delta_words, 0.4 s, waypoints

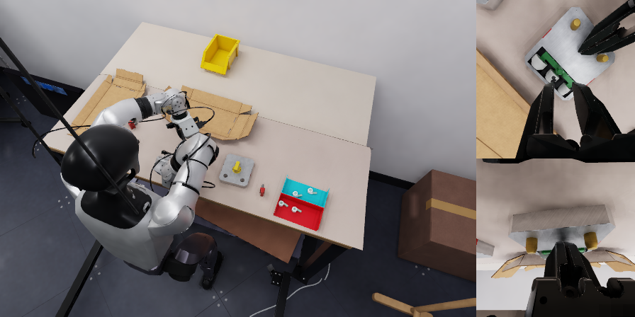R -183 906 528, 23 74 63, -92 -5 39, 0. L -176 864 584, 12 97 -23, -86 -1 -52, 20. Camera 937, 0 86 50, 100 0 0

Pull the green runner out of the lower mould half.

R left 1 down 15 near 15 tipnear 4 ccw 1 L right 5 down 18 near 6 cw 1 open 1
